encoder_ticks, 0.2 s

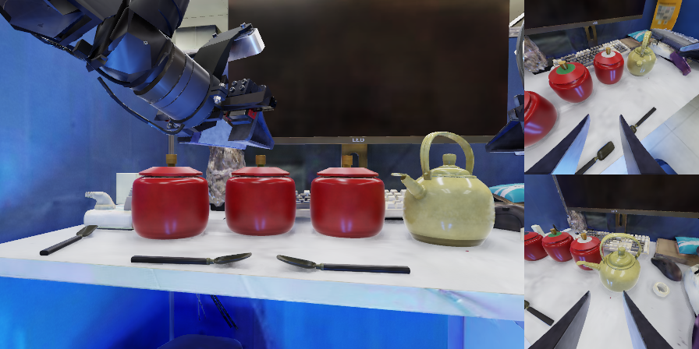R joints -14 75 25 31 -28 -8, 376 -300 139, 91 28 -31, 29 -96 -3, 45. L joints -38 94 48 23 0 4, 369 10 143, 70 -58 -41, -65 -76 -2, 43. Camera -37 -8 116, 100 1 -3, 1 -100 1
1887,2897,2334,2400,1730,1955,45,1621,3119,2590,2313,2046,2099,43

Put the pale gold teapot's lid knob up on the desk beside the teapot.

1882,2942,2372,2401,1711,1940,44,1611,3187,2681,2273,2080,2119,42
